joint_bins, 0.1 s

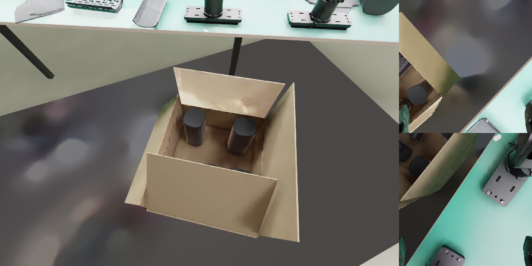R joints 99 67 72 -80 -7 -26, -53 34 214, -16 23 -96, 82 58 1, 98. L joints 120 95 97 -73 -2 -13, -190 491 225, -20 26 -95, 73 69 3, 98. Camera -664 152 378, 46 6 -88, 10 -99 -1

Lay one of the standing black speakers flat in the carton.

136 131 129 129 128 127 255 135 131 129 129 127 126 255
